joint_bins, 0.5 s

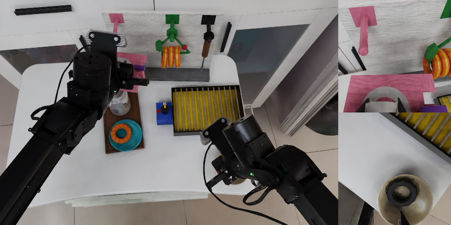R joints 34 87 87 -68 0 -2, 288 -125 133, 24 15 -96, 58 -82 2, 25. L joints -24 97 100 -26 -14 -6, 495 131 237, 84 -13 -53, -14 -99 1, 27. Camera 158 12 761, 38 0 -93, 1 -100 0

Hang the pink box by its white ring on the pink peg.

128 128 128 128 128 128 75 131 150 160 117 119 122 0
